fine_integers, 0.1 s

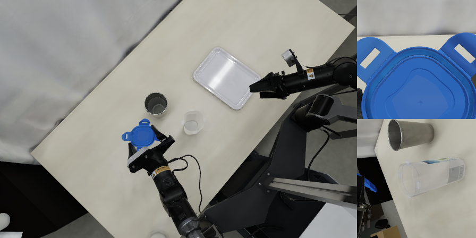R 205 -151 278, 55 62 -56, -38 -41 -83, 99. L 374 203 228, 86 -24 -45, -17 -97 20, 87. Camera 240 174 965, 13 -13 -98, -73 -69 -1
20475,-15115,27771,-20481,7845,-4081,9940,37449,20263,22779,24746,-617,14782,8746

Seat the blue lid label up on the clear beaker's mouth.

21197,-10530,30327,-19054,8915,-282,9940,34677,14783,28120,21046,-245,14379,8129
